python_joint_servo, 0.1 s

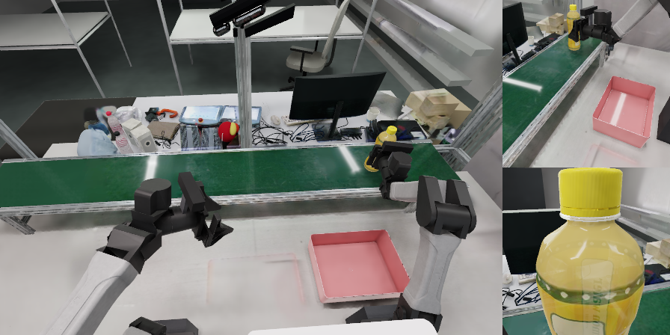R joints -15 129 74 50 0 0, 596 -487 299, 97 -24 -7, -24 -97 0, 54. L joints -20 59 56 -26 41 19, 244 136 455, 39 -84 -36, -90 -43 1, 74. Camera -76 74 1013, 67 -3 -75, -6 -100 -1
right.servo_j([-0.255, 2.246, 1.293, 0.879, -0.008, 0.001])
right.gripper.move(0.054)
left.servo_j([-0.355, 1.029, 0.981, -0.451, 0.711, 0.330])
left.gripper.move(0.074)

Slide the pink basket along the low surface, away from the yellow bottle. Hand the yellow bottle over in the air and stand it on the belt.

right.servo_j([-0.270, 2.257, 1.298, 0.880, -0.001, -0.002])
right.gripper.move(0.037)
